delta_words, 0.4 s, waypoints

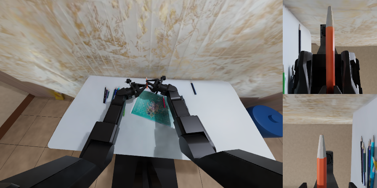R 41 471 363, -90 0 43, 0 100 0, 35. L 25 467 333, 90 0 43, 0 -100 0, 6. Base. Camera 594, 0 87 50, 100 0 0

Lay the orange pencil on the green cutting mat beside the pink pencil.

R up 4 tipaway 0 close 35 L left 1 tipaway 0 close 6 B500500499
